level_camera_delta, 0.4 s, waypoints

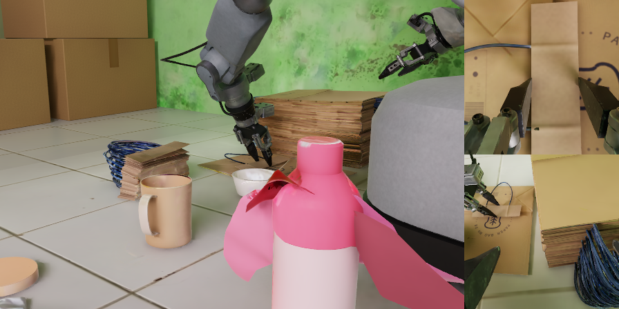R 370 91 1194, -58 60 55, 68 -2 74, 101. L 79 306 1237, 34 86 37, 68 5 -74, 43. Camera 325, 0 23 97, 100 0 0

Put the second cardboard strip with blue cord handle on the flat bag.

L500500500500501500517
